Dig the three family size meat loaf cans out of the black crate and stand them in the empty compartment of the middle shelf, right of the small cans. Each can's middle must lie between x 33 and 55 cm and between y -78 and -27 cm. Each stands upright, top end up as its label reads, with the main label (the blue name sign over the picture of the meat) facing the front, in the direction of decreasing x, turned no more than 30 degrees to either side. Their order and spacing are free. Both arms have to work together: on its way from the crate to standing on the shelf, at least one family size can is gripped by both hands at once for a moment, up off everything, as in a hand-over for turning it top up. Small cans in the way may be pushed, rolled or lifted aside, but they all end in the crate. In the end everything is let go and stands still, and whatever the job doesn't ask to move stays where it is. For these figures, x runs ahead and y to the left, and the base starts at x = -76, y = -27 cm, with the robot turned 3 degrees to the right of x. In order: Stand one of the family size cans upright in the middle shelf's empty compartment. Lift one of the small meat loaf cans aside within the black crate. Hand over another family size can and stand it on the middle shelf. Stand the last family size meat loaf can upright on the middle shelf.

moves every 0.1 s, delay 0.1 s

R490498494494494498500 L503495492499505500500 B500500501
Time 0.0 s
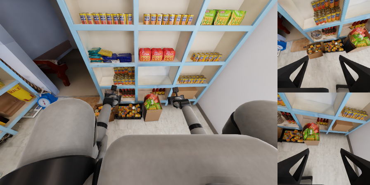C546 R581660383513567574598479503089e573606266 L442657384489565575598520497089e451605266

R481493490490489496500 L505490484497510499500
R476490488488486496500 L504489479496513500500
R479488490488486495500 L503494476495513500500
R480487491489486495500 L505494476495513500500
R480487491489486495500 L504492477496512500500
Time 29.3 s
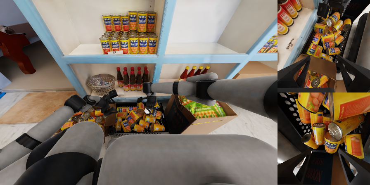C546 R529648341517594471523525594077e564553304 L463625333556579526541500409079e413572236

R498504504
R496504503
R497505503
R498504503
R496505502498499501500
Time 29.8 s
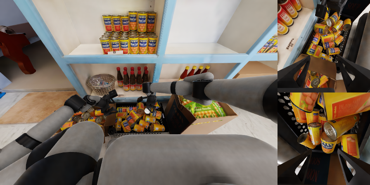C546 R530649345519594472522523595074e561553304 L463625333556579526541500409079e413572236

R496505503
R496505502
R496505502497500501500
R496506502
R496505501
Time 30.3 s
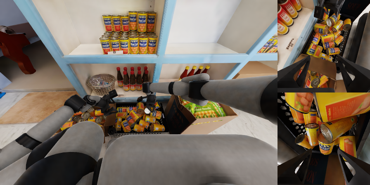C546 R530651347519594471521525595074e558554304 L463625333556579526541500409079e413572236

R496506499498499500495
R497507500498499500495
R496507499
R496507498
R497508498
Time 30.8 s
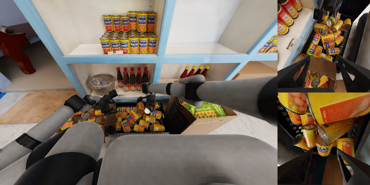C546 R530653349520593471520525595069e555555304 L463625333556579526541500409079e413572236

R498508498
R498508497
R498508497
R498507497
R499507498
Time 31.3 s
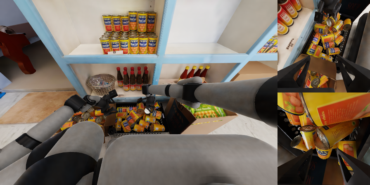C546 R530656348520593469520527594069e554557304 L463625333556579526541500409079e413572236

R499508498
R499508498
R499508497
R499508498
R499507498
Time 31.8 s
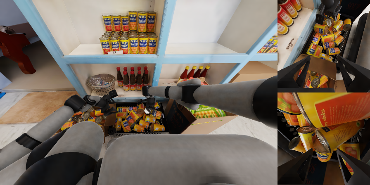C546 R530659347520593469520527594069e553559303 L463625333556579526541500409079e413572236

R499508498
R499508497
R499507497
R499507497
R500508498
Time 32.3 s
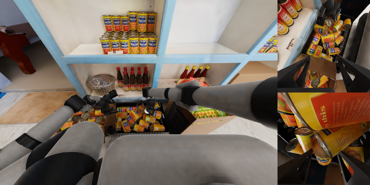C546 R531662346520593469520527594069e553561303 L463625333556579526541500409079e413572236

R500509497
R499509497
R498506498499500501460
R498503499499500501460
R498502500500500500460
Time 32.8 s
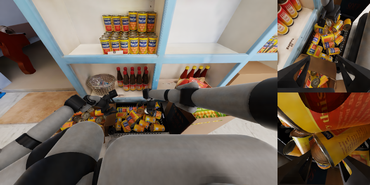C546 R531665345520593468521528594064e552562302 L463625333556579526541500409079e413572236

R498502500500499500460
R498502500500499500460
R499502500
R499502500
hold
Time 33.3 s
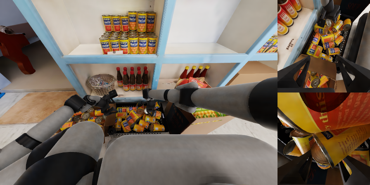C546 R531665345520593468521528594064e552561303 L463625333556579526541500409079e413571236

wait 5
R498487502 L504503501500505502494
R497472504 L508504501501509505494
R495461505 L508502503502511507500
R499472507 L503498506503507505500
R498473504 L505499505502507505500
R495468500 L507502504502509506500e495483519
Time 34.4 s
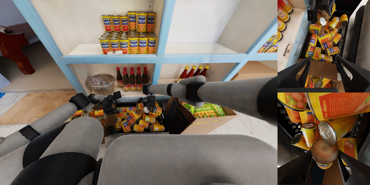C546 R531654347521593470519526595064e557555304 L467627332554582518529502404073e410566242

R494460503 L508501505503511506500e497484520
R496471505 L501497509504507505500
R499473502500502501490 L502498508503507505494
R504469497500503501490 L507502504502510506494
R503462498 L511501503502511505500
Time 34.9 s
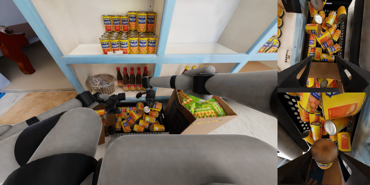C546 R528639348519594470519526595064e560546305 L471629333548587512513507401068e410562249

R502472502 L506497506502507503500
R503473499501503501490 L506499506502507504500e503499511
R503469493500504503490 L508503504501509506500e504500513
R504462494501503503490 L511501504502511506500
R505472500502503502490 L506497507503507503500
